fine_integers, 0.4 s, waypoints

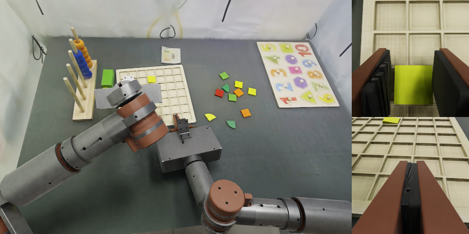R 470 91 28, 92 15 -37, 17 -99 0, 0. L 544 215 36, 51 5 -86, 9 -100 0, 25. Camera 205 163 564, 46 -12 -88, -8 -99 9
46998,9141,2843,-25172,-2147,-17074,0,54355,21514,3566,-30004,-1339,-8357,2452

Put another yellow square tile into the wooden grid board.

46929,9032,2643,-25320,-2191,-16935,0,54332,21213,3382,-29966,-1495,-8356,2033
